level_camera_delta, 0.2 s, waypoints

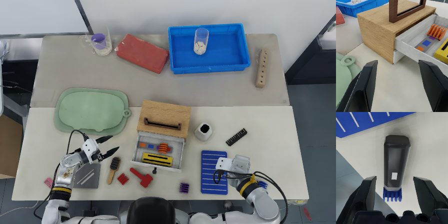R 278 1023 122, 28 95 -12, 38 1 92, 43. L -213 962 241, 82 25 52, 54 -1 -84, 45. Camera 1085, -1 94 35, 100 1 0

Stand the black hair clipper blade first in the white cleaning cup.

R511506495498500495499 L500500500500500500501
